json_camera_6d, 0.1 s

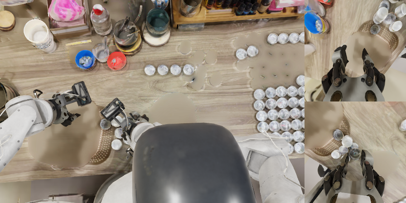R -72 70 1282, -30 -17 94, 72 -68 10, 36. L -254 21 1255, 33 -9 94, 39 92 -5, 43. Camera 1342, 0 -16 -99
{"right": {"position": [-0.072, 0.070, 1.282], "rotation": [-0.624, -0.708, -0.331, 0.722, -0.684, 0.104], "gripper": 0.036}, "left": {"position": [-0.254, 0.021, 1.255], "rotation": [0.858, -0.384, -0.342, 0.390, 0.919, -0.052], "gripper": 0.043}}

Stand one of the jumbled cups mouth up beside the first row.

{"right": {"position": [-0.059, 0.049, 1.277], "rotation": [-0.614, -0.718, -0.329, 0.732, -0.674, 0.104], "gripper": 0.034}, "left": {"position": [-0.226, 0.042, 1.254], "rotation": [0.882, -0.344, -0.321, 0.356, 0.934, -0.023], "gripper": 0.042}}
